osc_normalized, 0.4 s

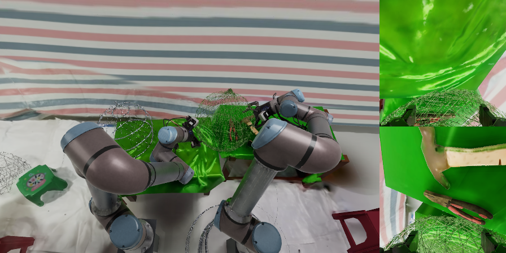R 631 -280 119, 2 69 -73, -90 -30 -31, 87. L 514 3 115, 50 -46 -73, 85 43 31, 88. Camera -88 26 1076, 56 2 -83, 5 -100 1

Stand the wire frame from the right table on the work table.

[-0.032, 0.544, -0.174, 0.007, 0.007, 0.178, -0.98, -0.215, 0.434, -0.182, -0.001, 0.000, 0.180, -1.00]
